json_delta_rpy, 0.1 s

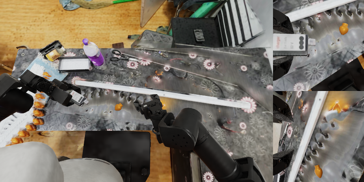R 351 -195 143, 52 21 -83, -38 92 0, 67. L 343 170 117, -5 -24 -97, -87 48 -7, 54. Camera 194 -162 854, 26 1 -96, 4 -100 0

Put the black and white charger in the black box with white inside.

{"right": {"grip": 0.74}, "left": {"position": {"x": -0.9, "y": -0.2, "z": -1.0}, "grip": 0.15}}
